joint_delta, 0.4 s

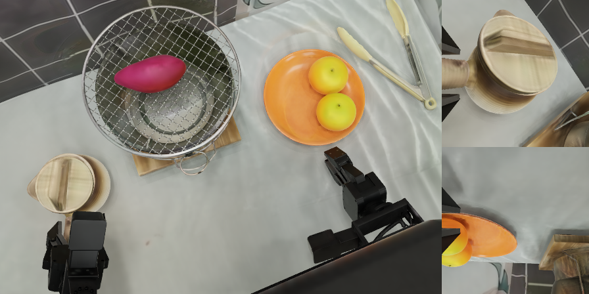R joints 23 -54 65 -133 54 67 -12, 204 -194 54, 83 5 -55, 55 3 84, 18. L joints 49 21 -3 -148 -20 58 -7, 240 289 73, 63 11 -77, -34 -85 -40, 46. Camera 165 44 841, 17 -6 -98, -34 -94 0

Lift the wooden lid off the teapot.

R500500500500500500500499 L512501501487497501501561
